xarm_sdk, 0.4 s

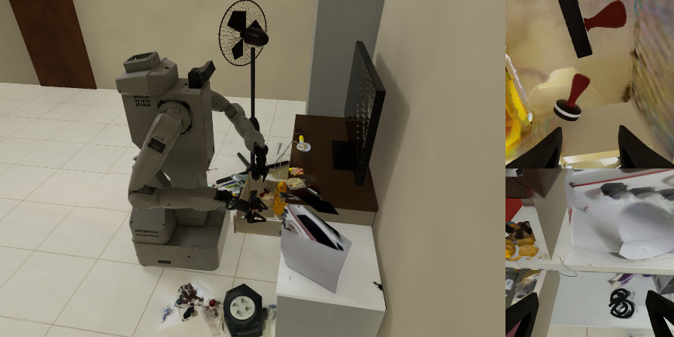R 448 -257 536, 94 -2 -35, -2 -100 1, 89. L 390 150 442, -4 3 -100, -98 21 4, 45. Camera 520 -1475 1641, -9 82 -56, 99 11 0
right.set_servo_cartesian([448.5, -256.7, 536.3, 178.1, -69.7, 0.7])
right.set_gripper_position(844)
left.set_servo_cartesian([389.5, 150.2, 442.1, 177.4, 1.4, -102.1])
left.set_gripper_position(422)

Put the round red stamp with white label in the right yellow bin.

left.set_servo_cartesian([400.9, 151.8, 407.4, 178.2, 9.4, -113.6])
left.set_gripper_position(433)
